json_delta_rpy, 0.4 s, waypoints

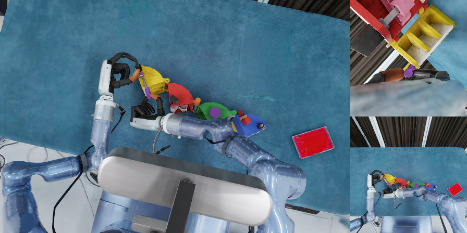R 436 130 150, 92 28 -28, -39 64 -66, 14, tips 4 103 105, -8 117 132, -13 79 74, -29 85 66, -47 88 59. L 506 182 202, 53 -83 17, 84 54 2, 25, tips -2 102 112, 15 127 134, 23 76 92, 36 81 76, 55 87 71. Camera 216 -5 1103, 18 4 -98, 23 -97 0

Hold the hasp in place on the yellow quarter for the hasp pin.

{"right": {"position": {"x": -0.2, "y": 1.4, "z": -2.4}, "rotation": {"roll": -0.5, "pitch": -0.5, "yaw": 0.4}, "grip": 0.00, "thumb": {"thumb_x": 0.0, "thumb_y": -0.1, "thumb_z": 0.4}, "little": {"little_x": 0.0, "little_y": 0.0, "little_z": -0.1}}, "left": {"position": {"x": 0.4, "y": -0.9, "z": -1.0}, "rotation": {"roll": 0.3, "pitch": -0.1, "yaw": 0.4}, "grip": 0.00, "thumb": {"thumb_x": 0.0, "thumb_y": -0.1, "thumb_z": 0.3}, "index": {"index_x": 0.0, "index_y": -0.2, "index_z": 0.0}, "middle": {"middle_x": 0.0, "middle_y": 0.0, "middle_z": -0.1}}}
